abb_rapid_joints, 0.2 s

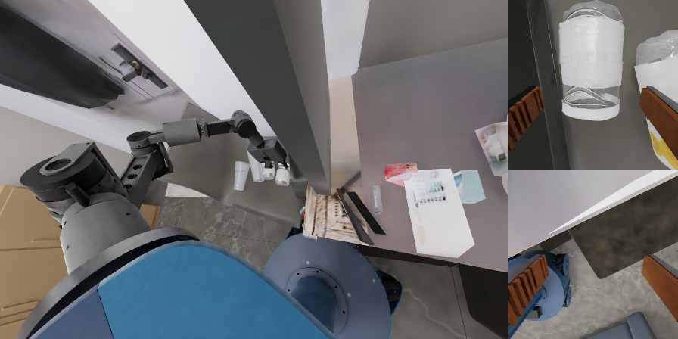R joints 57 14 -109 -84 -98 -147, 489 -487 453, 12 0 -99, 0 -100 0, 68. L joints -2 38 -82 -91 57 136, 425 375 85, -15 -29 -95, -36 90 -22, 68. Base. Head 42 79. Camera 321 38 790, 4 53 -85, 52 -74 -43
T_ROB_R: MoveAbsJ [57.1,13.8,-109.1,-84.4,-98.5,-146.7], vmax, fine, tool0;
T_ROB_R: g_MoveTo 68.0;
T_ROB_L: MoveAbsJ [-1.9,37.9,-81.8,-91.4,56.7,136.2], vmax, fine, tool0;
T_ROB_L: g_MoveTo 68.0;
Set_base [0.0,0.0,0.0];
Set_head [42.0,78.6];

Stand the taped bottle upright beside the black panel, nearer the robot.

T_ROB_L: MoveAbsJ [-0.8,39.9,-79.0,-91.4,55.7,137.1], vmax, fine, tool0;
Set_base [-0.1,0.0,0.0];
Set_head [41.9,78.6];
